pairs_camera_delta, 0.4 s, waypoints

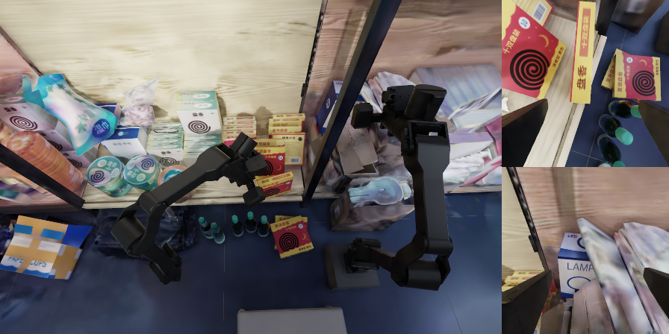R 356 -176 709, -3 -58 81, 100 -6 0, 86. L 19 55 843, 49 32 81, 33 79 -51, 86. Camera 1026, -2 -51 -86

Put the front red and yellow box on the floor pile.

R: position x=+0 y=+0 z=+0 | L: position x=+0 y=+2 z=+6 rotation rx=+1.2 ry=-0.7 rz=+3.5 grip=-1
